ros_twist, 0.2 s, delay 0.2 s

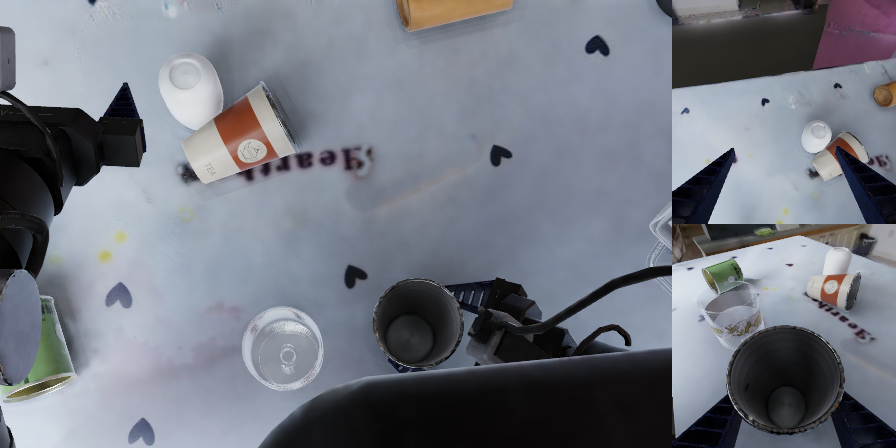R 230 -62 87, 45 78 -44, 86 -51 -2, 71. L 440 218 239, 80 -13 -58, -16 -99 0, 103. Camera 139 21 889, 24 -3 -97, -11 -99 0

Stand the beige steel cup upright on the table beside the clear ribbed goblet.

right_twist: {linear: {x: -0.004, y: 0.000, z: -0.008}, angular: {x: -0.01, y: -0.06, z: 0.03}}
right_gripper: {position: 0.031}
left_twist: {linear: {x: 0.000, y: 0.000, z: 0.000}, angular: {x: 0.00, y: 0.00, z: 0.00}}
left_gripper: {position: 0.103}
